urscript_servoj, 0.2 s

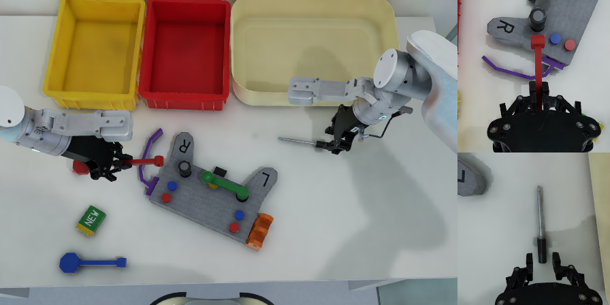R joints 96 37 -117 -67 40 27 58, 517 -221 52, 4 21 -98, 99 -16 0, 27. L joints -86 56 99 -87 -41 15 -58, 443 173 87, 3 -59 -81, -100 -5 0, 7. Camera 162 5 857, 37 -3 -93, 2 -100 3
servoj([1.6742, 0.6532, -2.0342, -1.1667, 0.6991, 0.4732, 1.0203]) # right
rq_move(156) # right
servoj([-1.5009, 0.9741, 1.7310, -1.5211, -0.7232, 0.2657, -1.0119]) # left
rq_move(228) # left

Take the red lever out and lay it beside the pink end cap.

rq_move(155) # right
servoj([-1.4754, 1.0119, 1.7050, -1.3813, -0.7335, 0.2396, -1.0441]) # left
rq_move(255) # left
